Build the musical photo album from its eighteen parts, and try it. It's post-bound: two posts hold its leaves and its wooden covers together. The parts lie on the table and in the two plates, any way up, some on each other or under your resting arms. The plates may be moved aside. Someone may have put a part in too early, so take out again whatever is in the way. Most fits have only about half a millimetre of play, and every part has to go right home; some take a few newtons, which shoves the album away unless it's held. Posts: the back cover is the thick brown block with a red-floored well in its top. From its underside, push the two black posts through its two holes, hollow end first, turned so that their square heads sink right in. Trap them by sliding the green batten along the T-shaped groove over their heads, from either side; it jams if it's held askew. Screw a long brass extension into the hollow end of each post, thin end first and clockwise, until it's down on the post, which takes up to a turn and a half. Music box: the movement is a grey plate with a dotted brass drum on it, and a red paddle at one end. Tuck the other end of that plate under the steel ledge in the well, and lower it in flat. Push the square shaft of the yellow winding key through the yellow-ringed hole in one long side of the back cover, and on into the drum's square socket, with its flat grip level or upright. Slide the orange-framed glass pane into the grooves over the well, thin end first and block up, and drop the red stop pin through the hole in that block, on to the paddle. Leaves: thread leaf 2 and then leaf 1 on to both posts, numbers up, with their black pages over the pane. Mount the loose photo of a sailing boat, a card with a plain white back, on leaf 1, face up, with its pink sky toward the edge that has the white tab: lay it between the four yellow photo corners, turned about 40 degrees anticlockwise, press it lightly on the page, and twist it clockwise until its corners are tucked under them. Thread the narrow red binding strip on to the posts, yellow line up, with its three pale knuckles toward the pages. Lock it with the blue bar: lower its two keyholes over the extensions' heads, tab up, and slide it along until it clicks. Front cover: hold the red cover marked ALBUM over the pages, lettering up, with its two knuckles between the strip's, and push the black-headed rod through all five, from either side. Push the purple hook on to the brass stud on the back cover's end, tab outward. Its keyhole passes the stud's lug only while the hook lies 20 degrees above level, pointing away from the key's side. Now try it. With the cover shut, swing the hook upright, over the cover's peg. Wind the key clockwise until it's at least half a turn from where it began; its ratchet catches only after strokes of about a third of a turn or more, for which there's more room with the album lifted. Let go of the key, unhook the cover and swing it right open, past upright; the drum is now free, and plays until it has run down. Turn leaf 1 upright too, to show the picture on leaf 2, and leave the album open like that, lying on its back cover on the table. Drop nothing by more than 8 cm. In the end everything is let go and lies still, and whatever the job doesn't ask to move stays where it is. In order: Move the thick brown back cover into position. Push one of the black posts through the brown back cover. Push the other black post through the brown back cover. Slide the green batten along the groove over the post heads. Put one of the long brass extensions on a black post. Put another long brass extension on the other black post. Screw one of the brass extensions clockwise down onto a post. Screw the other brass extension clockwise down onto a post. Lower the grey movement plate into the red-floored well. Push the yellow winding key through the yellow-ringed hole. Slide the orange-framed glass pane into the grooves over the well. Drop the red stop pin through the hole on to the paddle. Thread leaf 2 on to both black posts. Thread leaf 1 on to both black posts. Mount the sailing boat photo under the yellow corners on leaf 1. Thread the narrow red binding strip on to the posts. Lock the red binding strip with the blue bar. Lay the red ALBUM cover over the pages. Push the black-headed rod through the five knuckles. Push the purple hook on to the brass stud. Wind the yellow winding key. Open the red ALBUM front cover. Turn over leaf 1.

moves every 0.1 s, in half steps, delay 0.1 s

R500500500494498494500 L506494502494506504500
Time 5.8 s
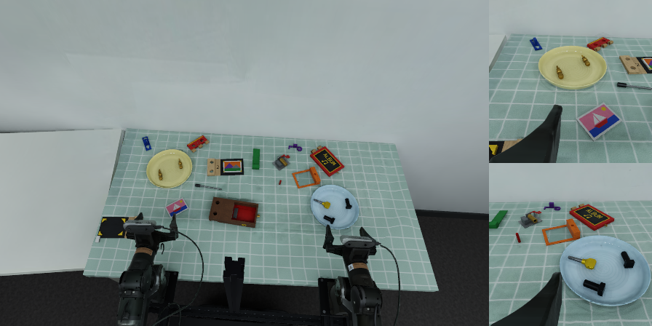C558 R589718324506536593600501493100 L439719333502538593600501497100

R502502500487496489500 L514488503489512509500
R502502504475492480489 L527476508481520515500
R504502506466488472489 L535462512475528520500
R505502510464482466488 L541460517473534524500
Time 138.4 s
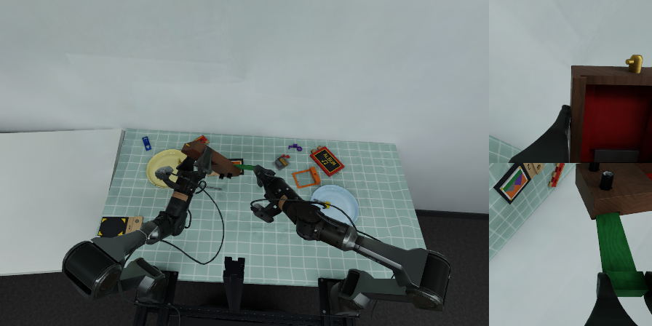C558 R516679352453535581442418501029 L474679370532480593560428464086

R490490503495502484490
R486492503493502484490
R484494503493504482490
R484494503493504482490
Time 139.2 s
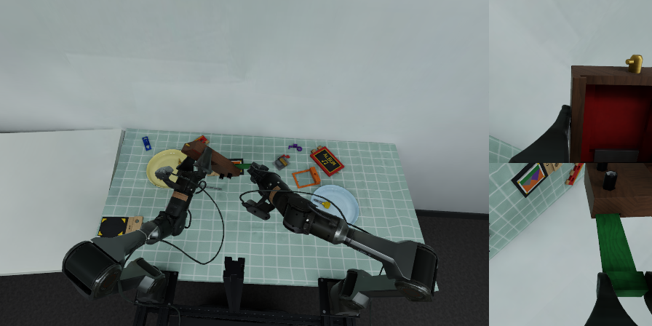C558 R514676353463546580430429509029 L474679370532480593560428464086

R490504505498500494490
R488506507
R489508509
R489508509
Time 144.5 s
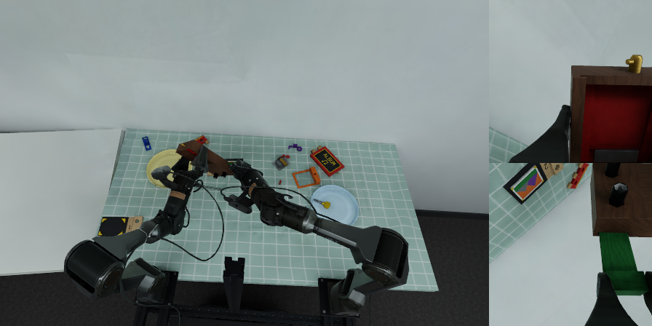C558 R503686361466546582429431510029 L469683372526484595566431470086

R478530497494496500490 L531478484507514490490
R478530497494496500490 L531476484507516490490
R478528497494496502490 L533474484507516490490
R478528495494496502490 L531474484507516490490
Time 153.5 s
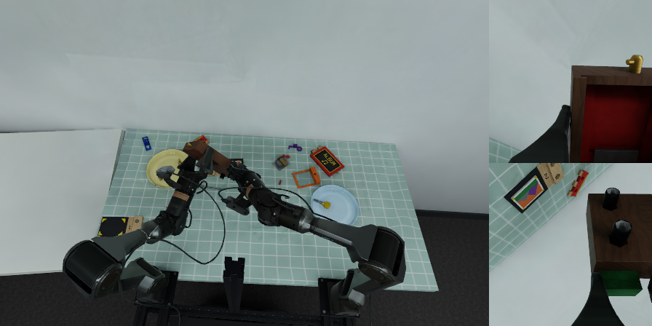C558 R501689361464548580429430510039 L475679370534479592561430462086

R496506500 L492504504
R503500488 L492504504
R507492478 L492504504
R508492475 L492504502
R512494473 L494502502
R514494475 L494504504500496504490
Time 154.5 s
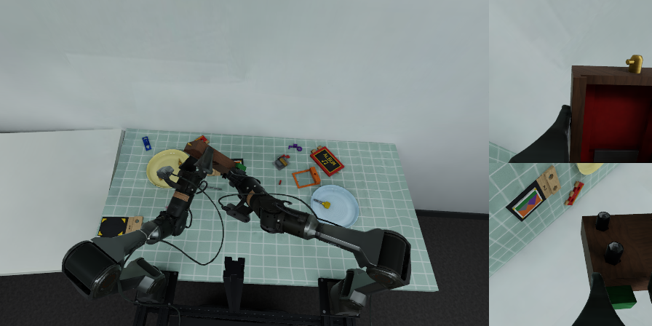C558 R500688354460549578430429508039 L476677369534476591555426460086

R530486498504510494500 L489516511497492512490
R532484500504510496500 L487522511497490514490
R534482502504512496500 L487530513495490518490
R534482504504512496500 L485530513495488520490
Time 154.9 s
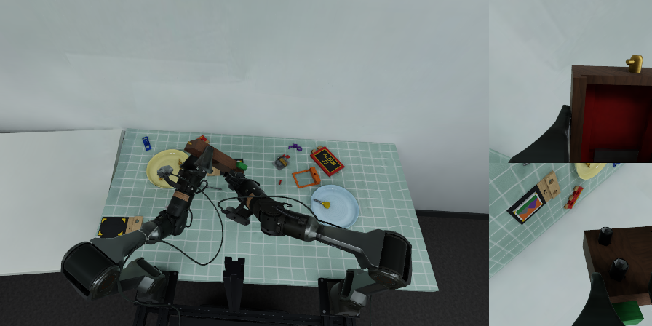C558 R499688352459549577429430507039 L477675368535474590551425458086

R533484508504512496500 L485534515493488520490
R533484510504512496500 L485534515493488520490
R531486510504512496500 L485534515493488520490
R531486510504512496500 L483534515493488520490
R531486510504512496500 L483534515493488520490
R531486510504510496500 L483534515493488520490
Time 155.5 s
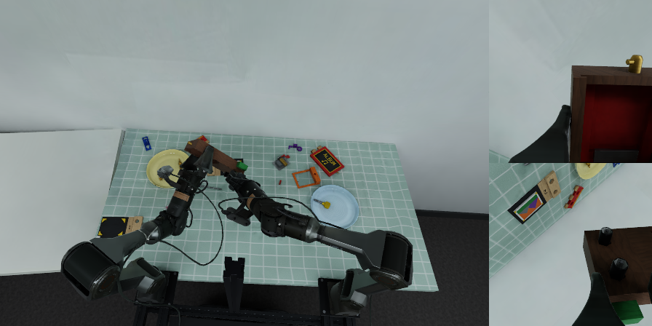C558 R500687352460549577429430508039 L477674368536473590551425457086

R531486510504510496500 L483534515493486520490
R527488508504510496500 L483534515493486520490
R525490508502508496500 L485532515493488518490
R523490509502508496500 L485532515493488518490
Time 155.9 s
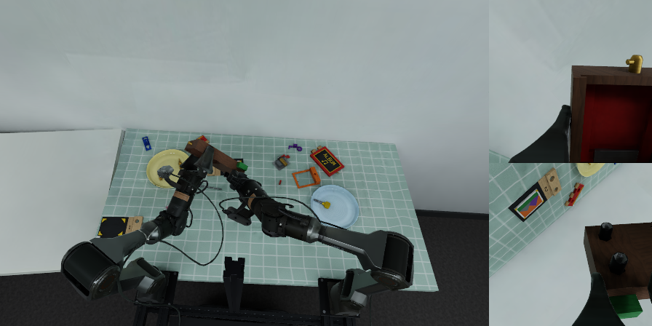C558 R501687352461549578429430508039 L477674368536473590552426457086

R523490509504508496500 L485532515493488516490
R521490509504508496500 L485532515493488516490
R523488509504508496500 L485532515493488516490
R521488509504508496500 L485532515493488516490
R521488509504508496500 L485532515493488516490
R521488509504506496500 L485532515493490516490
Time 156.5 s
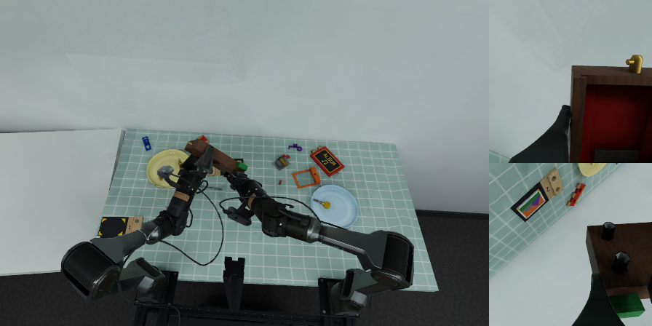C558 R501687352461549578429430509039 L477674368535473590552426457086

R521488509504506496500 L485532515493490516490
R519488509504506496500 L489530513493490516490
R521488509504508496500 L491530511493492514490
R521488509504508498500 L491528511493492514490
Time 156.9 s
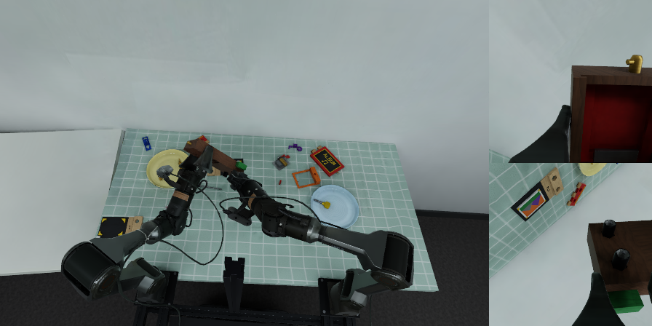C558 R501687352461549578429430509039 L476675369535474590553426458086

R521488509504508498500 L491528511493492514490
R519488509504506496500 L491528511493492514490
R519488509504506496500 L491526509495492512490
R519488509504506496500 L491526509495492512490
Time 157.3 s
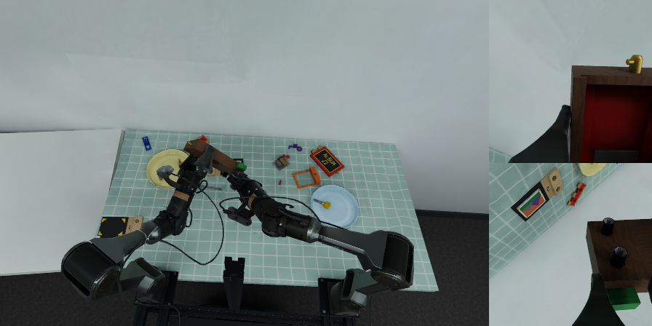C558 R501687352461549578429430509039 L476675369535475590554427459086

R521488509504508498500 L491524509495492512490
R521488509504508498500 L491524509495494512490
R519488509504506496500 L493524508495494512490
R519488509504506496500 L493524508495494512490
R519488509504506496500 L493524508495494512490
R521488509504508498500 L493524508495494512490
R521488509504508498500 L493524508495494512490
R521488509504508496500 L493524508495494512490
R519488509504506498500 L493524508495494512490
R519488509504506496500 L494522506495494512490
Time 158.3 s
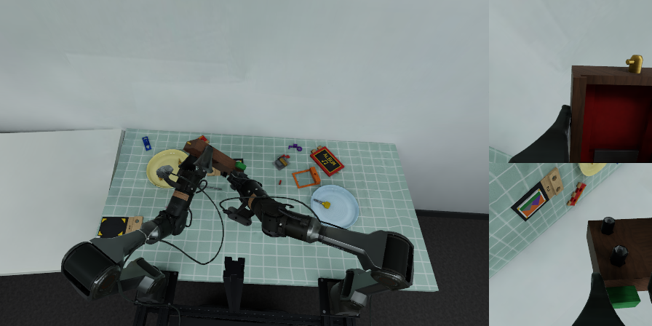C558 R501687352461549578429430509039 L476676369534475591555427460086

R519488509504506496500 L496518504497496510490
R521488509504508496500 L496512502498496506490
R521488509504508498500 L496508502
R519488509504508498500 L496508500
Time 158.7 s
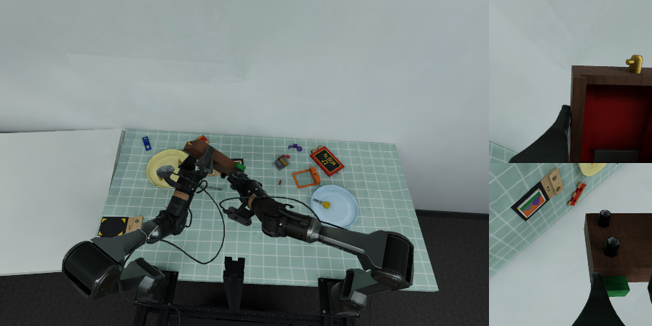C558 R501687352461549578429430509039 L476678370534478591558429461086

R519488509504506498500 L496506500
R519488509504506498500 L496504500
R521488509504506496500 L496502500
R521488509504508496500 L496502500
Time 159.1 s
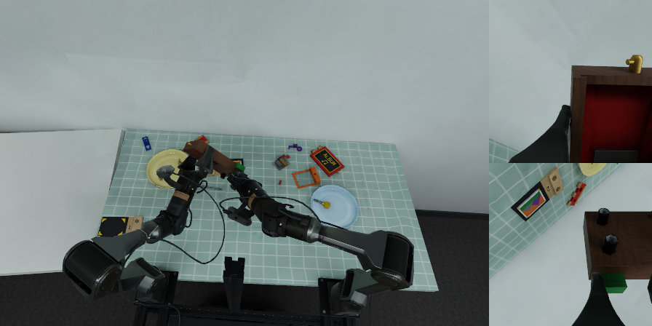C558 R501687352461549578429430509039 L475678370534479592559429462086

R538474502502510498500 L496502500
R556458493500510498500 L496502500
R578466501492522504500 L496502500
R593486512485532511500 L496500498
R598510522477540515500
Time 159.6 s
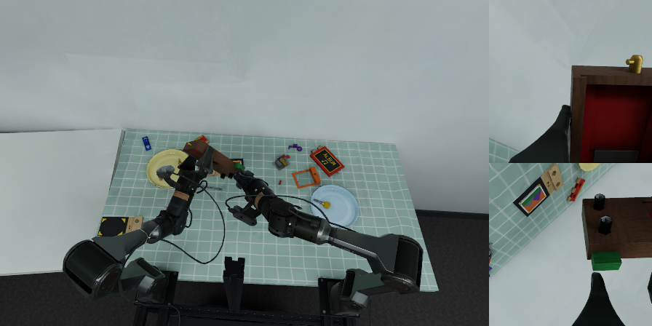C558 R506683351463550578432428513039 L475678370533479592559429462086

R598520526475544518500
R594522524475546518500 L514506507496502506490
R591522520475546520500 L529514516493506514490
R589522516477544519505 L554526525486510525490
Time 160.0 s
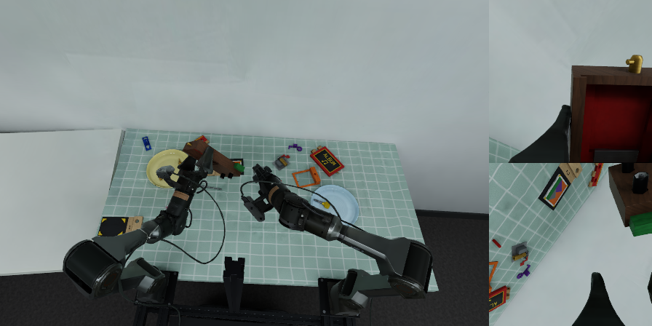C558 R520686355474558577447425539039 L476680371534481592561430463086

R587522511477544519505 L572532532482514533490
R566514506483534513500 L563524522486514529490
R566514504483534513500 L567528518486516531490
R570516504483536515500 L575532517486518535490
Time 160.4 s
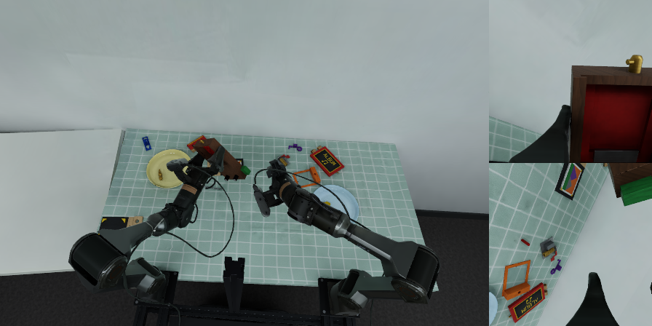C558 R529689356480563575462425554044 L483685375540494592569436466086

R560512502487530511500 L561524514492516529490
R562514498485532513500 L563528510490518531490
R566516496483536515500 L569534510488520535490
R576520493479542519500 L579538507487524541490
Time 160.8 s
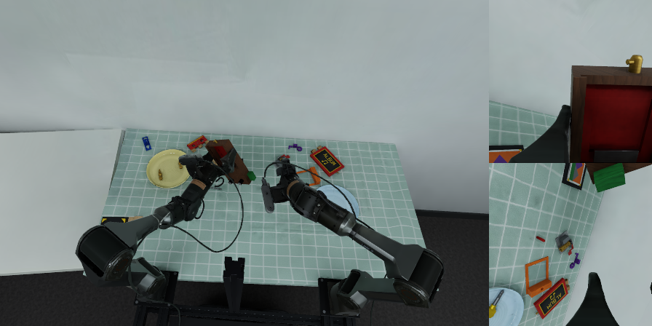C558 R536692357485568572478427564044 L492691378546508588576445465086

R577522489479544521500 L580544505487526545490
R573522487479546521506 L578548499489526545490
R571522486479546521506 L574548495489528545490
R569522482479544523500 L569548490489528545490
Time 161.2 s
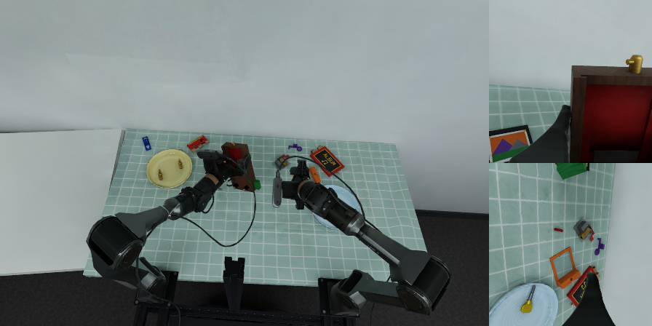C558 R546695356491573567503433574048 L504699379553527580582460459086

R567520480479544523500 L565546488489530545490
R563520476479544523500 L561546484491530543490
R559520474479544523500 L557548482491530543490
R556520472481544523500 L553548479493532543490
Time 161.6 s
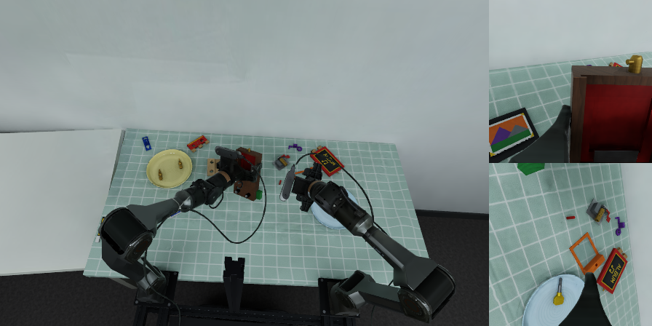C558 R554699354494579562530443576049 L513708377556545569582475449086

R554518473481544523500 L549548475493534545490
R550518471481544523505 L544548471493534543490
R548516469482542525505 L540548469491534543490
R544516467482542525500 L536548468493536543490
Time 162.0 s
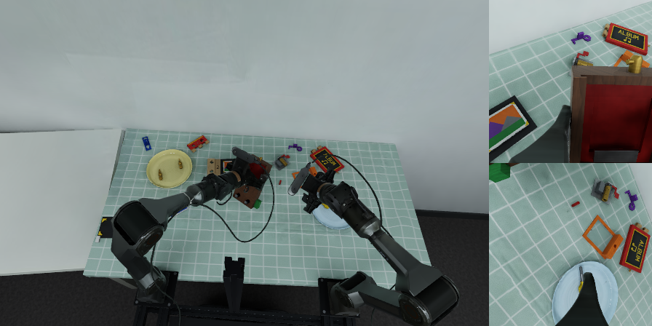C558 R561702351496583556555455570053 L520716374555561557577490437086

R542516467482542525500 L532546466491536541490
R538516466482542525500 L528546464488534539490
R536516466482542525500 L526546460488534539490
R532514466484542525500 L521546459488536539490
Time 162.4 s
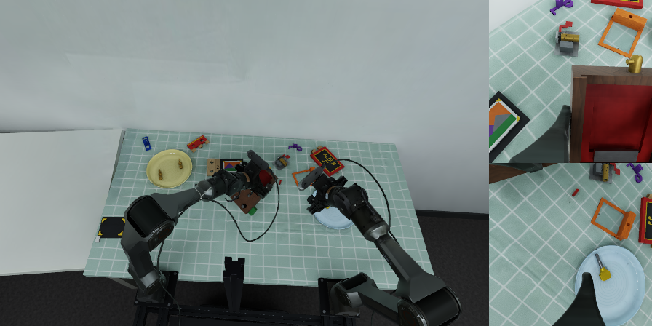C558 R567704348495586551576470558054 L525724370550575544565502424086

R530514466484542525500 L517546457489538541490
R524510468485536521505 L509544457491538541490
R520510471487530519505 L505544456491538541490
R516506475489522513500 L501542454489540541490
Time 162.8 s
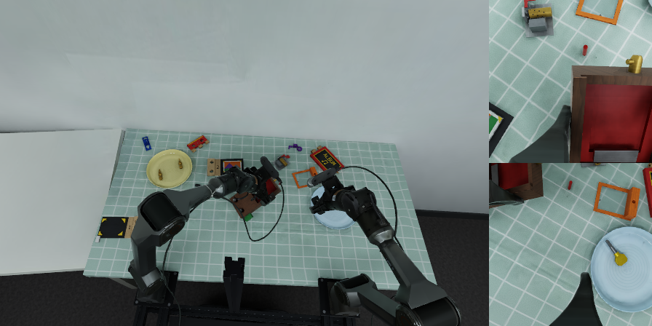C558 R570706344492588547590485542057 L528732364541586530549507413086

R515506477491516511500 L499542454489540541490
R513504479492510506500 L493540452487540541490
R511504481492508504500 L489538453486540539490
R509504483492506502500 L485536451486542539490
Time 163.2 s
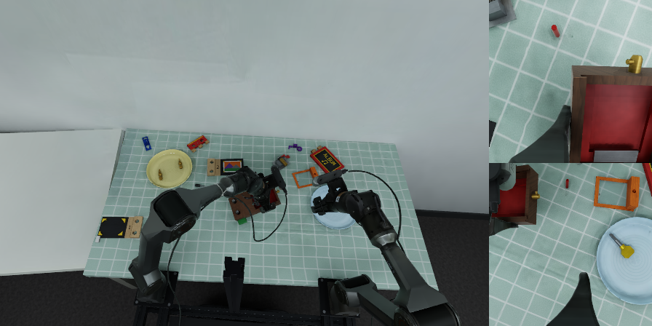C558 R571707343491588546594493534058 L529739358529594518529509405086

R507502484492504500500 L483534451484542539490
R507502486494504500500 L479530451484540539490
R507502486494502498500 L477528453484538539490
R507502486 L475532459486532533490
